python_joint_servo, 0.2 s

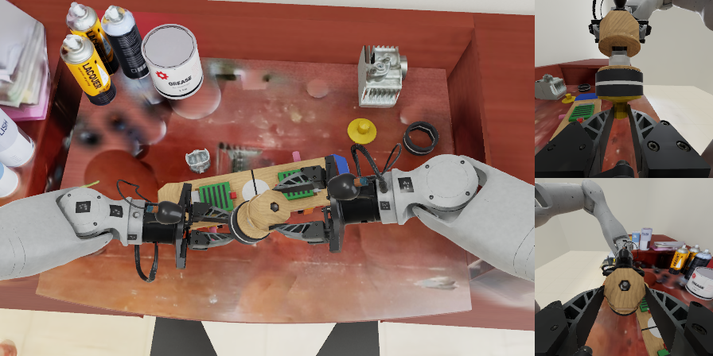R joints -134 42 115 -112 94 -23 45, 345 -6 249, -6 95 -31, 100 6 0, 56. L joints 156 33 -115 -107 -81 -36 -38, 341 51 147, 5 -98 -21, -100 -6 1, 22. Camera 103 -12 972, 38 2 -93, 6 -100 0
right.servo_j([-2.341, 0.730, 1.999, -1.961, 1.633, -0.396, 0.789])
right.gripper.move(0.056)
left.servo_j([2.728, 0.568, -2.013, -1.875, -1.407, -0.632, -0.664])
left.gripper.move(0.022)

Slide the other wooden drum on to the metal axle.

right.servo_j([-2.350, 0.735, 2.000, -1.961, 1.629, -0.401, 0.781])
right.gripper.move(0.015)
left.gripper.move(0.000)
